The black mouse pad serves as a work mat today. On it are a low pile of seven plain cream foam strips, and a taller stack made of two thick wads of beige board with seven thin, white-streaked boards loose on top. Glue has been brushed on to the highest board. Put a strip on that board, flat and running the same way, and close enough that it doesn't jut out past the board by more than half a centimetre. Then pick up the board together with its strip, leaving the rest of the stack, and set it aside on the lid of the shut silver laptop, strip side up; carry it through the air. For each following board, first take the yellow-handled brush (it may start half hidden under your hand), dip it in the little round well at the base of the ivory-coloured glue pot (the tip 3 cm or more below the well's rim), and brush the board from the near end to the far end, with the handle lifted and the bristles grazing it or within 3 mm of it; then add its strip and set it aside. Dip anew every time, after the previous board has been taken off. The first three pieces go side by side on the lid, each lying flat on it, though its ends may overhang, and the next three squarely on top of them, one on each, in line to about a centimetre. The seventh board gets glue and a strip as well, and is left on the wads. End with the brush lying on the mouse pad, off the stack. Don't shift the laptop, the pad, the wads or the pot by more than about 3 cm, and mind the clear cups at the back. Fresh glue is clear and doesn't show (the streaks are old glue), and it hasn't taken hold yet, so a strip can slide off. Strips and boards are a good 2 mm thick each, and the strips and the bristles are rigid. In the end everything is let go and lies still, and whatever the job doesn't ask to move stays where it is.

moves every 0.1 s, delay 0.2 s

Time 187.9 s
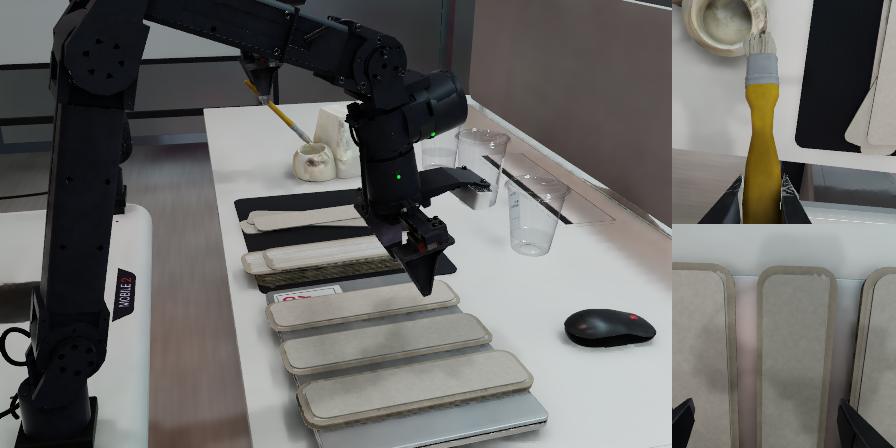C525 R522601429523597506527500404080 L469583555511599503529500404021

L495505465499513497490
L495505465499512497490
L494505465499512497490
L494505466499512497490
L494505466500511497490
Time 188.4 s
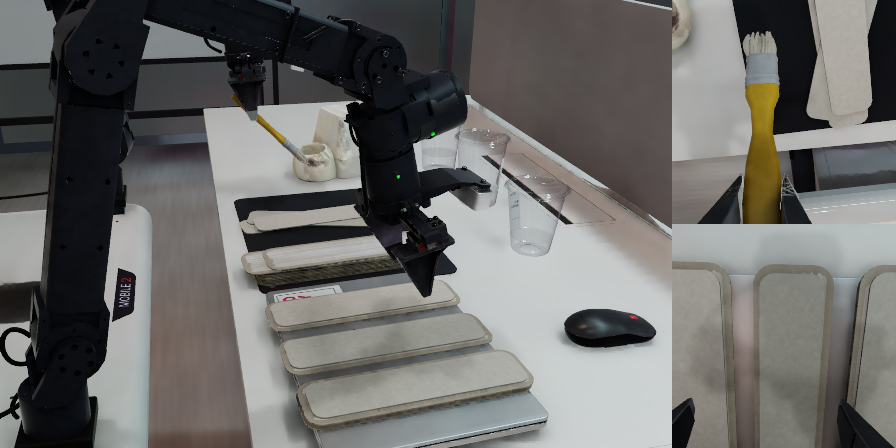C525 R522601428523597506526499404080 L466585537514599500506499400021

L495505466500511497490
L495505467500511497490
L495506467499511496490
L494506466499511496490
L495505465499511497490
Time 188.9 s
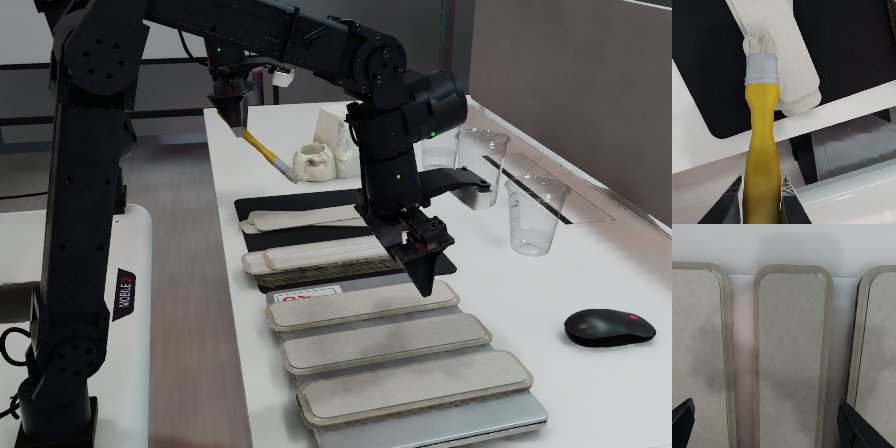C525 R522601428523597506526499404080 L462587521517598496485499401021

L495505466500511497490
L495506466500511497490
L495506466500511497490
L495506465499511497490
L495506465499511497490
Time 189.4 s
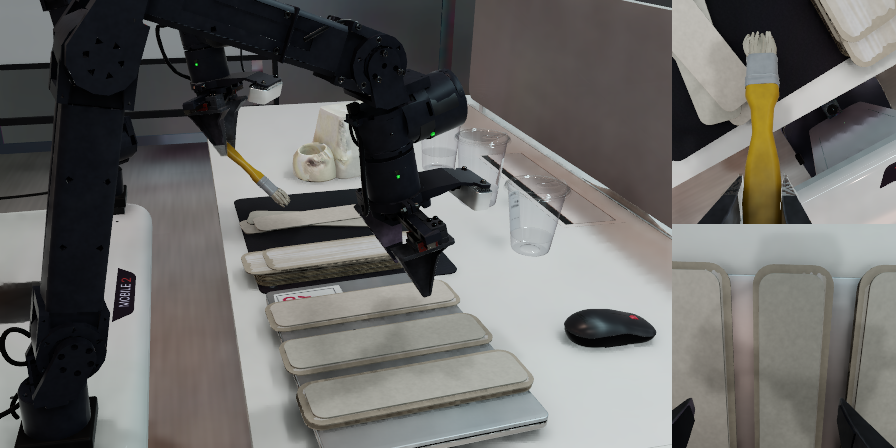C525 R522601428523597506526499404080 L459589504520598492464499407021

L498504478499507498490
L499505481499505498490
L498506480500505498490
L497507478499505498490
L499507483499503498490
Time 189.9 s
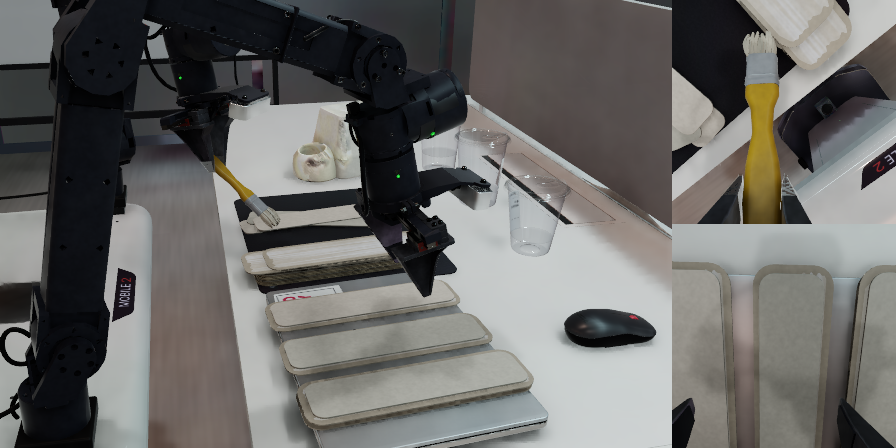C525 R522601428523597506526499404080 L457592492521597489451500413021

L500507487
L500507489
L500506490500501499490
L501505493
L501505494
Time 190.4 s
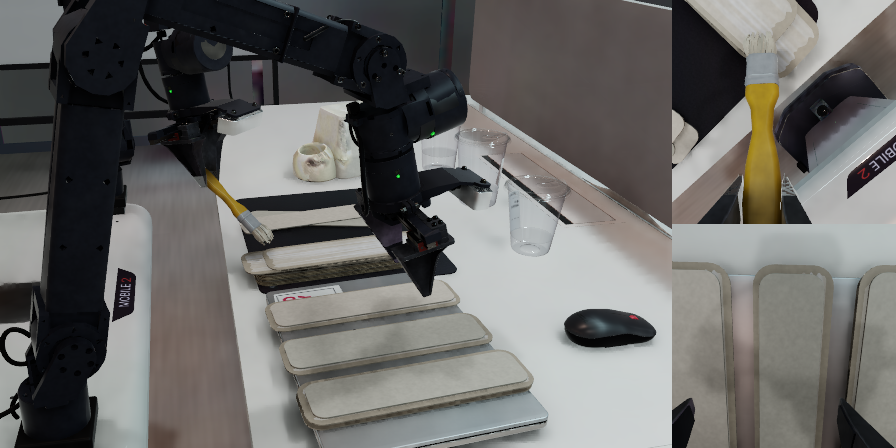C525 R522601428523597506526499404080 L456594487521597488448500414021

L501505494
L501506493
L501506494
L501504496
L501502497
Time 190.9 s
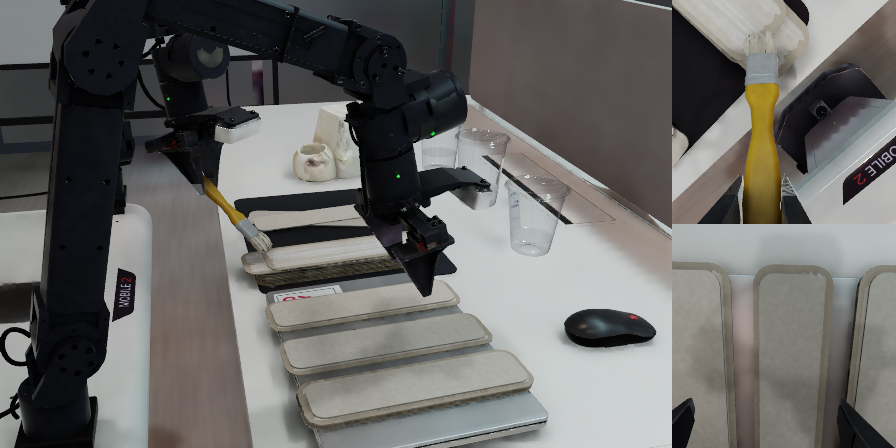C525 R522601428523597506526499404080 L455596484521597488447501415021

L502502498
L502502498
L502501499
L502501499
hold
hold
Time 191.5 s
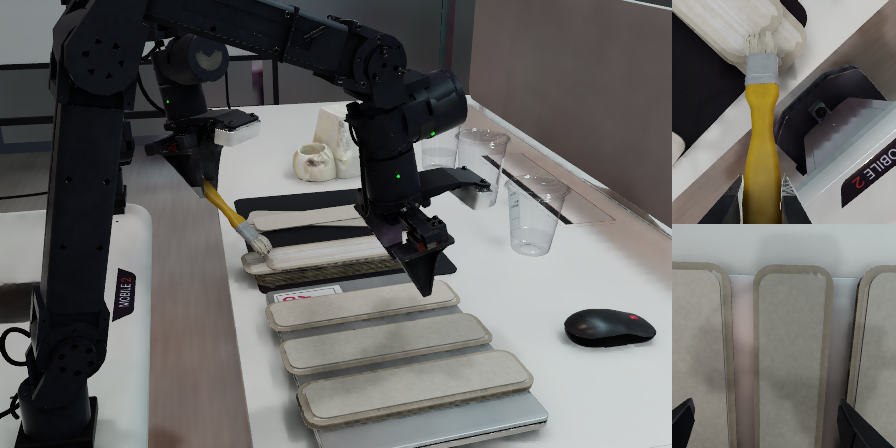C525 R522601428523597506526499404080 L455597484522597488448501415021

hold
hold
L503502501
L506504502
L513504503
L517503504
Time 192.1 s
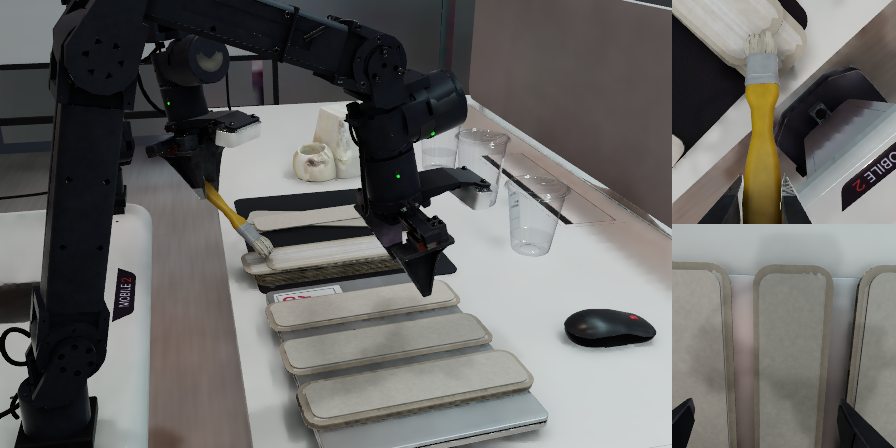C525 R522601428523597506526499404080 L456597484522597488448501414021

L525500505
L530498505
L534498506
L534498507
L534498507498503500490
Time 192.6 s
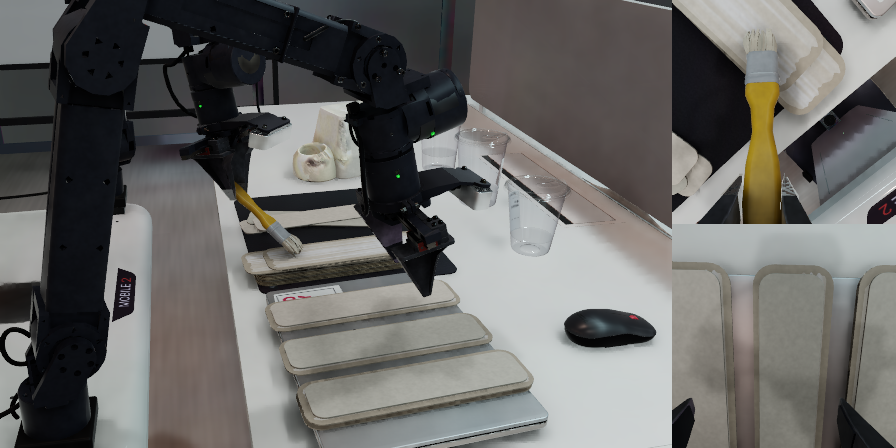C525 R522601428523597506526499404080 L469599488522597489450502414021

L535498506498503500490
L535498506
L535498506
L534498507
L533498507
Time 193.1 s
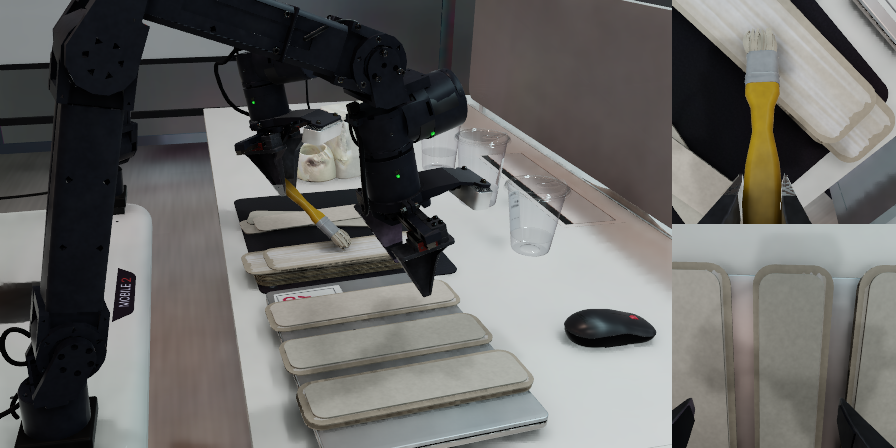C525 R522601428523597506526499404080 L486599493522597488449501414021

L530498507
L526498506
L518498503
L514498502
L512498501
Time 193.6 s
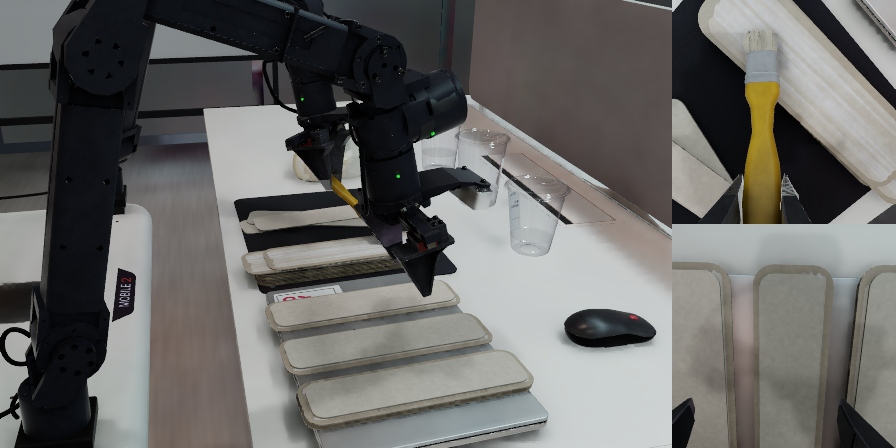C525 R522601428523597506526499404080 L501599498522597488449501414021

L511498501
L508498501
L506498501
L505498500
L505498499
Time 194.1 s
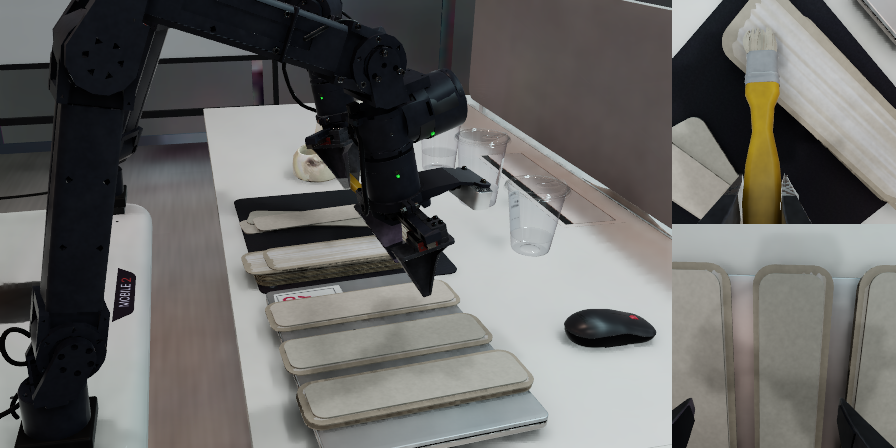C525 R522601428523597506526499404080 L507599499522597488449501414021

L505498499
L504498500
L503498500
L501498499
L500498498
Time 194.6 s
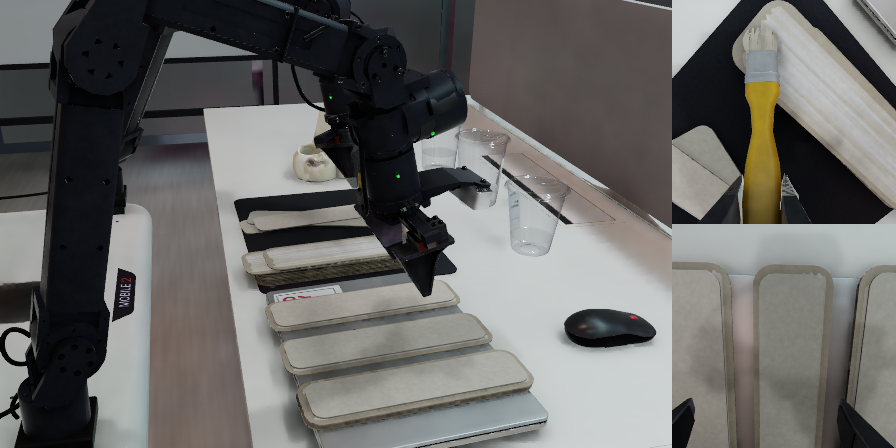C525 R522601428523597506526499404080 L509599500522597488448501414021

L499498498
L499499498
L499498498
L499498498
L499499498
hold
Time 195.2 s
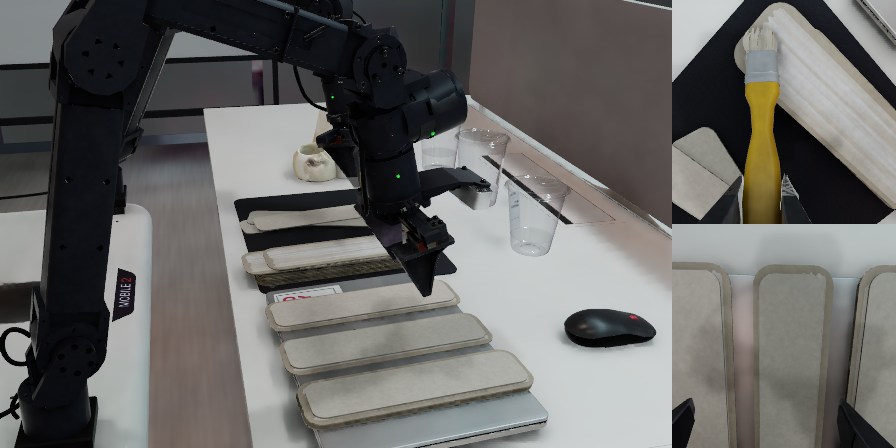C525 R522601428523597506526499404080 L510599499521597487448500415021

hold
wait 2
L499491501500499499490
L499483503
L493486514499494494490
L488492526498489489490
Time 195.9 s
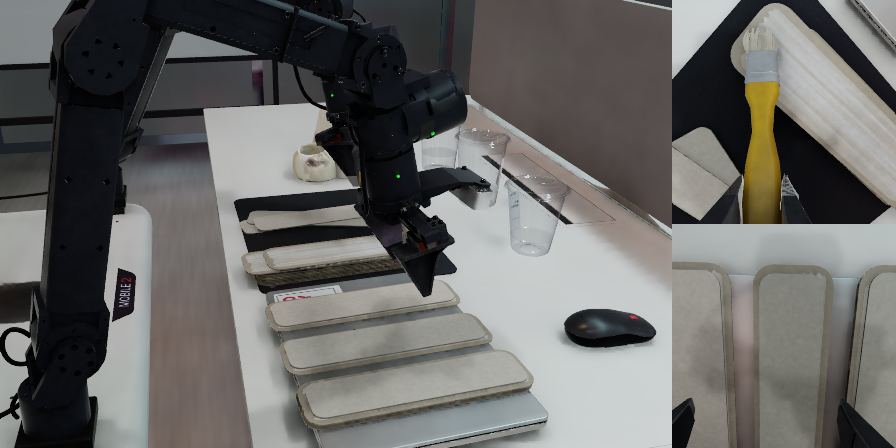C525 R522601428523597506526499404080 L509597499521597487447500415021

L489501532497485486490
L493506531497485484490
L493509530497485483490
L494509530497485483490
L494508531497485483490
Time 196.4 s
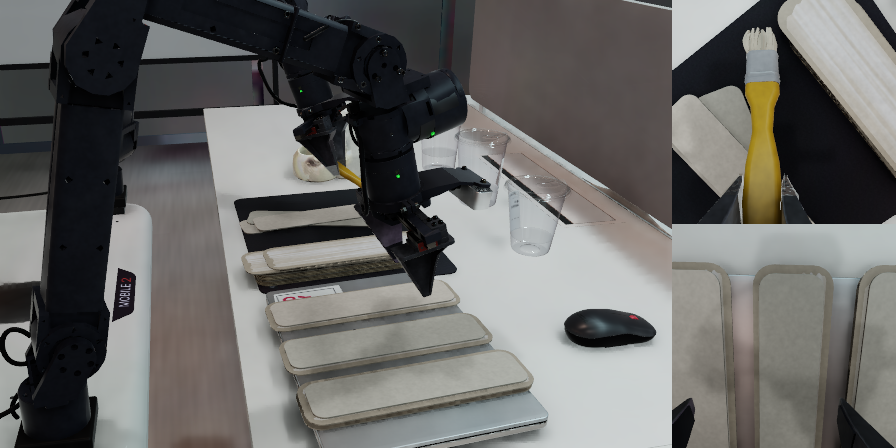C525 R522601428523597506526499404080 L500599513539591489465504407021

L494508531497485483490
L494507531497485483490
L494507531497485483490
L493507532497485483490
L492507533497485483490
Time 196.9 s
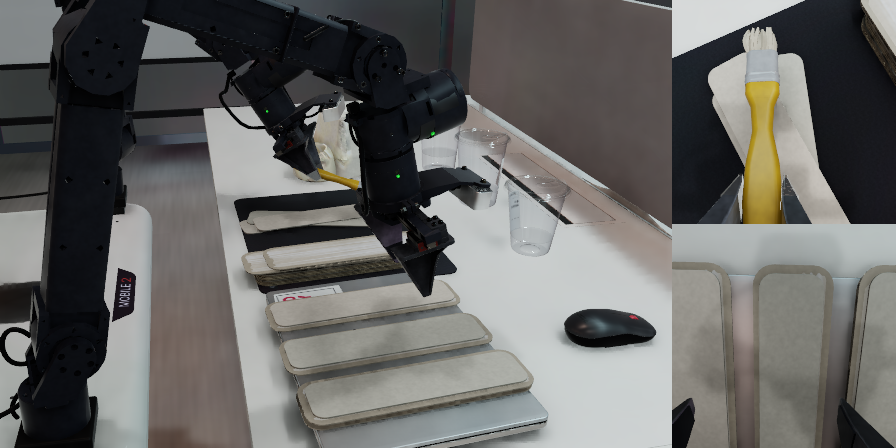C525 R522601428523597506526499404080 L493606527560580497487506401021

L493508532497485483490
L494510530497486483490
L496514524498488485490
L499517519498490488490
L502516512499494491490
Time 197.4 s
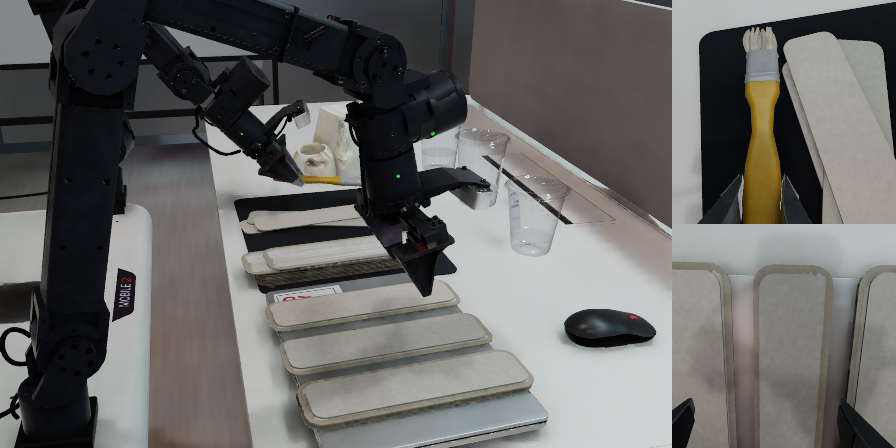C525 R522601428523597506526499404080 L486614541574567509509503400021

L503514508499496493490
L505510504500498494490
L504508502500499495490
L503503501500499496490
L500502501
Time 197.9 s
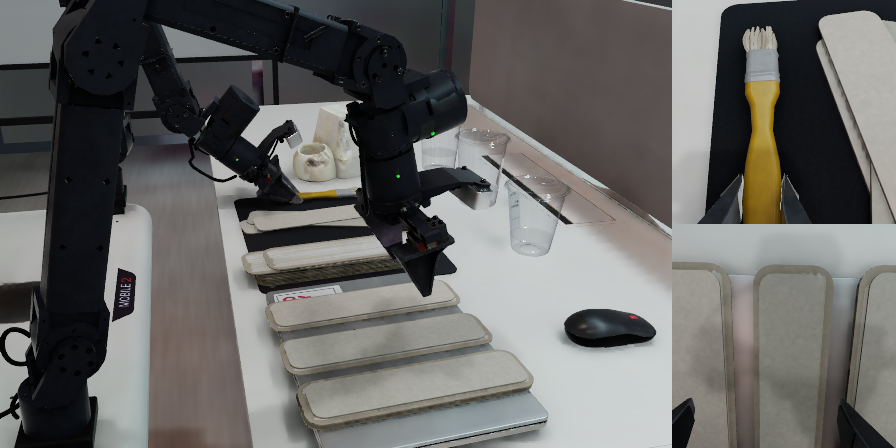C525 R522601428523597506526499404080 L486622544579561512515501401021

L498503501
L498503501
L497503501500499501514
L497503501500499501512
L497503501500499501510
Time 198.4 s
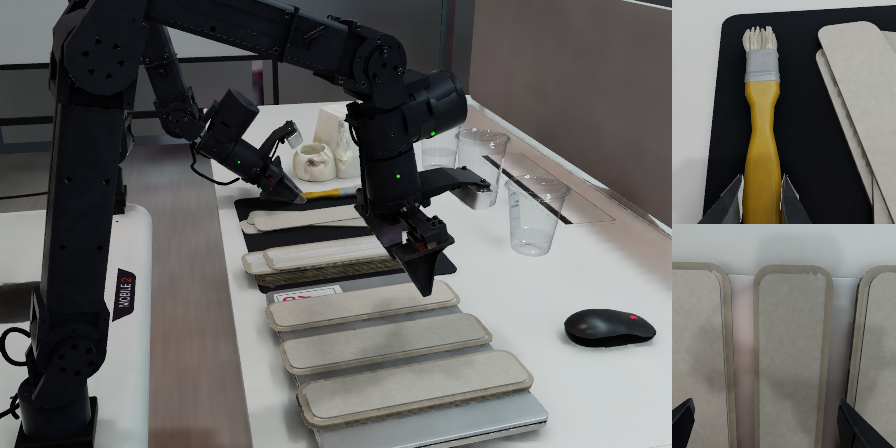C525 R522601428523597506526499404080 L487622544580559512515501401022

L498503499
L498502499
L498502499
L498496499
L498489499
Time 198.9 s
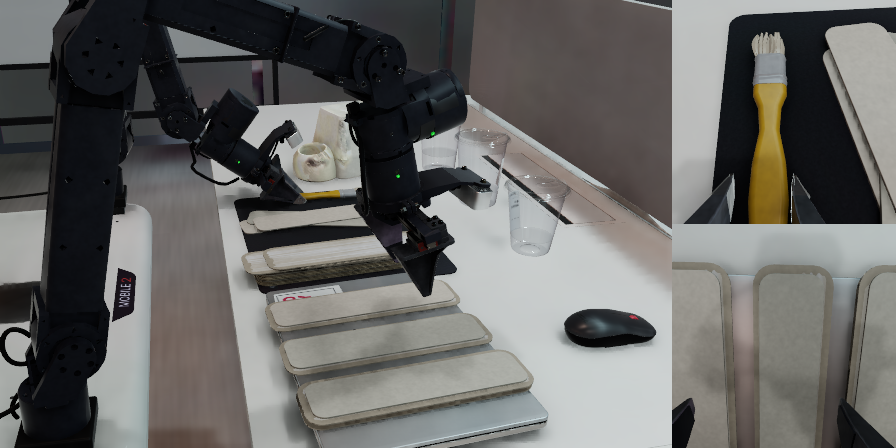C525 R522601428523597506526499404080 L487622545580559514516501401032

L503479496499499504507
L510470493499498506507
L513477489498496511500
L511489486497494516500
L512495484496493518500
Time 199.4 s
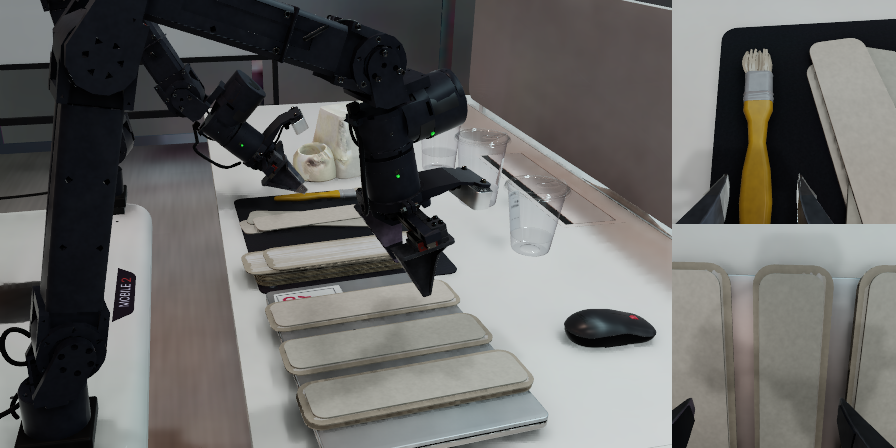C525 R522601428523597506526499404080 L489614541573567512516500401039

L513495485497493518500
L513495485497493517500
L513494485497493517500
L508495492498495510500
L506495494499495508500
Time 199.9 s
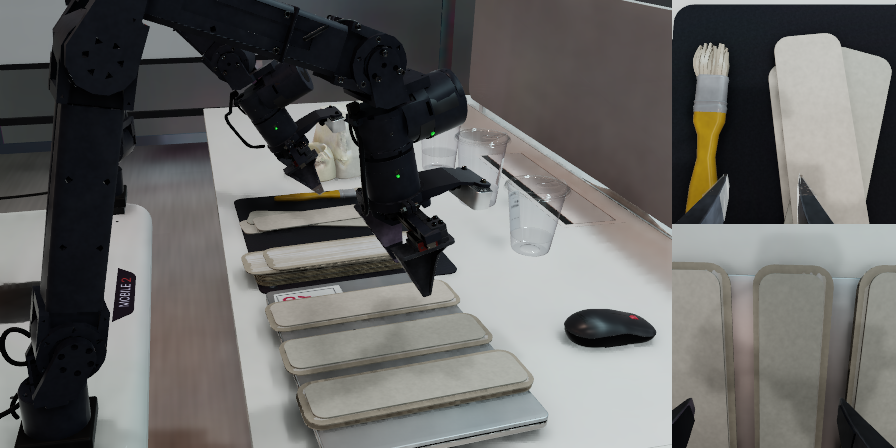C525 R522601428523597506526499404080 L495613532548587511524499403039

L509495492499496509500
L512493490498496508500
L507495494498497506500
L505495496499497504500
L507495495499498504500
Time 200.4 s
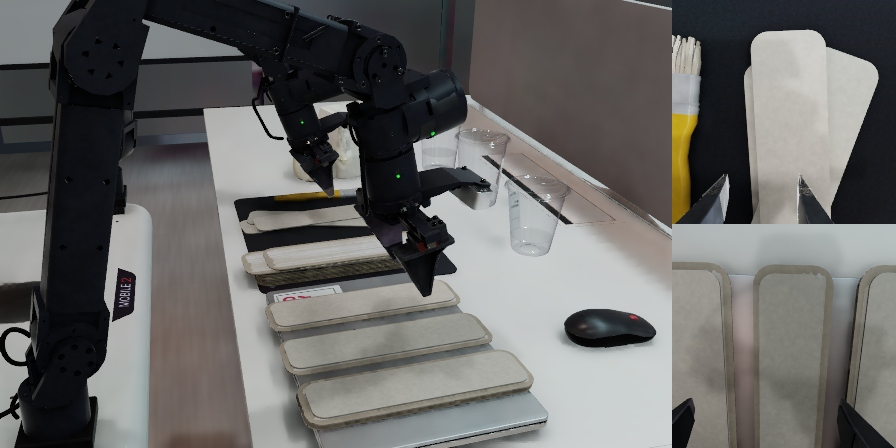C525 R522601428523597506526499404080 L498613528534594510529500404039

L508494495499498504500
L508494495499498504500
L507495495499498503500
L506495496499498502500
L505495499
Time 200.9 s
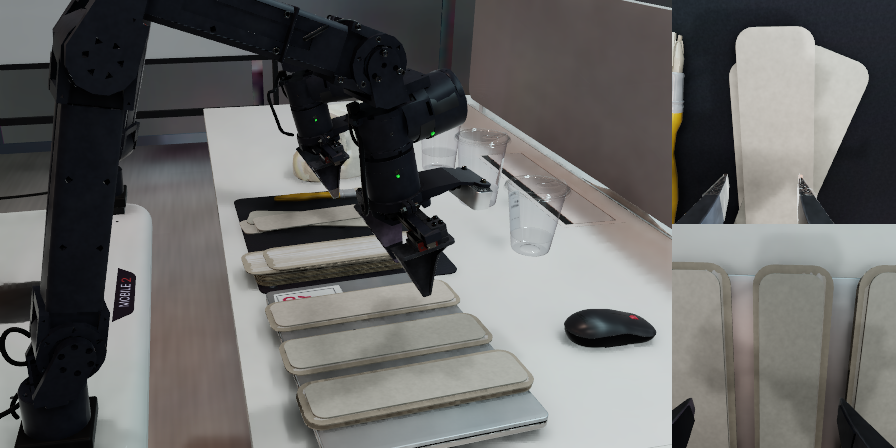C525 R522601428523597506526499404080 L500612526525597509531500405039

L505495500
L505496501
L505496501
L505495501
L505495501
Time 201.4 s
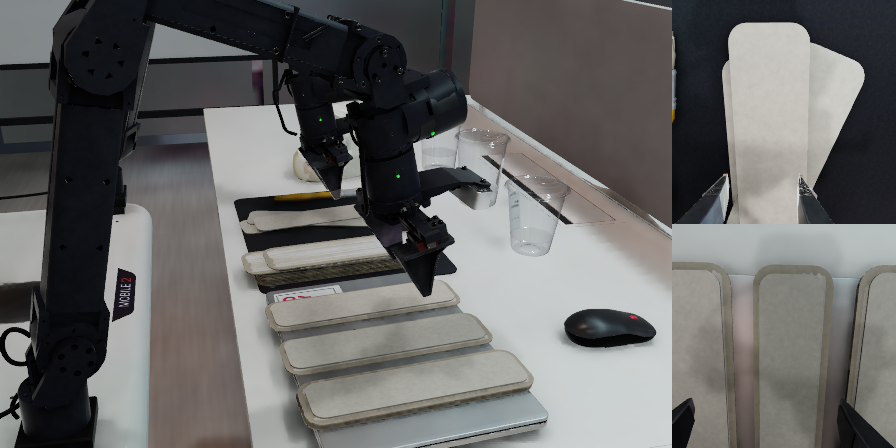C525 R522601428523597506526499404080 L500612525522597508532500405039

L504496501
L503497501
L503497500
L502497500
L501498501
hold
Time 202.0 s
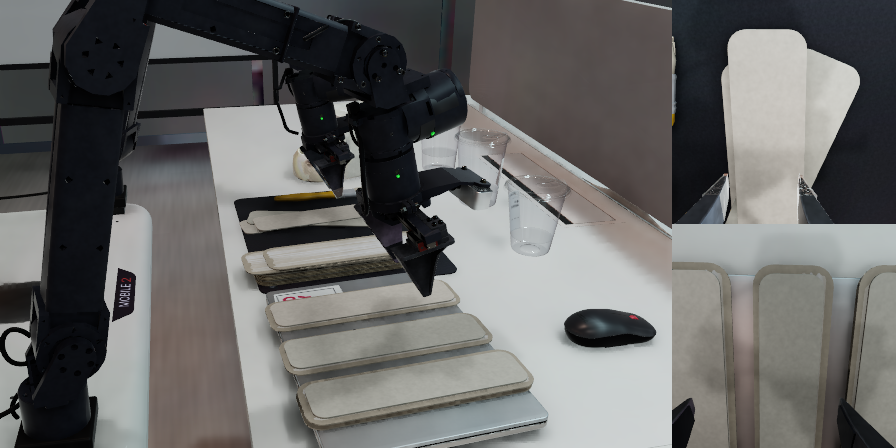C525 R522601428523597506526499404080 L501611525524597508532500405039

hold
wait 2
L497506499
L494511498
L491515497
L491514496
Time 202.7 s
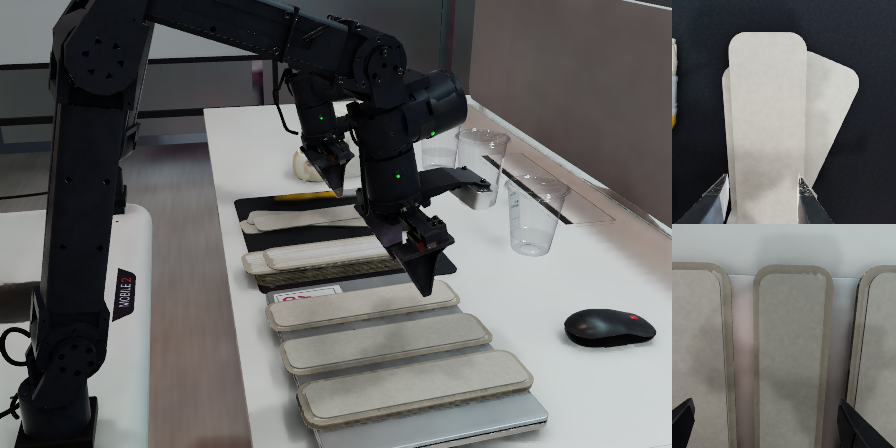C525 R522601428523597506526499404080 L500613525524597508532500405039

L494510496
L496509497
L496509498
L496508498
L497507498
